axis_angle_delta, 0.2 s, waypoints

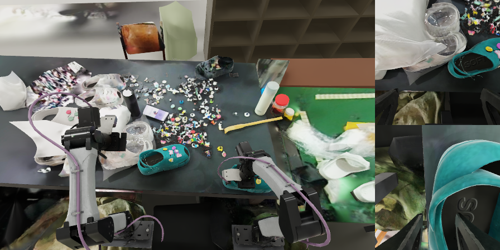R 207 -220 84, -5 0 -100, 100 2 -5, 35. L 275 325 313, 44 1 -90, 1 -100 -1, 90. Camera -93 17 1007, 55 2 -83, 4 -100 0

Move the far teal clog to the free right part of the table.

right position: 0.9 3.0 8.0; rotation: 0.19 -0.98 0.00 1.2; gripper: 3.6
left position: 0.0 0.0 0.0
